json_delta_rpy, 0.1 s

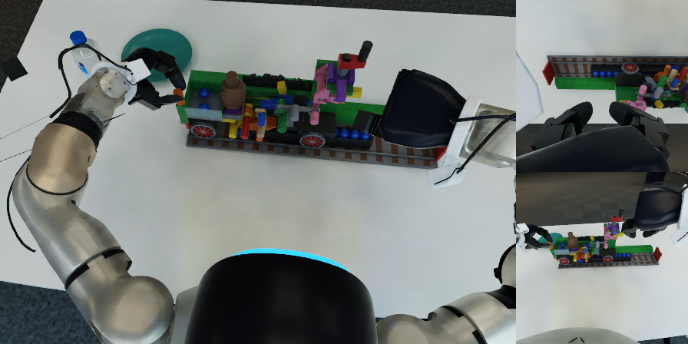R 308 -135 261, 48 0 -88, -3 100 -1, 22, tips -15 65 132, -15 94 129, -51 38 63. L 402 214 154, 3 -70 -71, 100 2 3, 16, tips 3 68 125, 4 90 130, 43 37 57. Camera -4 10 699, 44 6 -90, 14 -99 0

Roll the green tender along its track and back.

{"right": {"grip": 0.29}, "left": {"grip": 0.00}}
